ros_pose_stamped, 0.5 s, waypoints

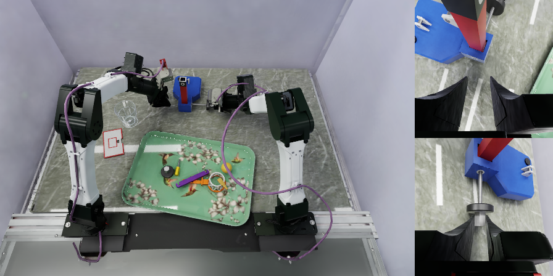R 486 -77 41, 30 85 -43, 86 -5 50, 18. L 478 106 82, 23 -78 -59, -96 -29 0, 37. Camera -197 -38 878, 53 -2 -85, -1 -100 1
right_pose: {position: {x: 0.4860, y: -0.0771, z: 0.0412}, orientation: {x: -0.521, y: -0.666, z: -0.506, w: 0.169}}
right_gripper: {position: 0.0180}
left_pose: {position: {x: 0.4777, y: 0.1056, z: 0.0820}, orientation: {x: 0.716, y: -0.529, z: 0.365, w: 0.273}}
left_gripper: {position: 0.0371}

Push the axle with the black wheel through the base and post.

right_pose: {position: {x: 0.4871, y: -0.0601, z: 0.0412}, orientation: {x: -0.520, y: -0.666, z: -0.507, w: 0.169}}
right_gripper: {position: 0.0161}
left_gripper: {position: 0.0375}
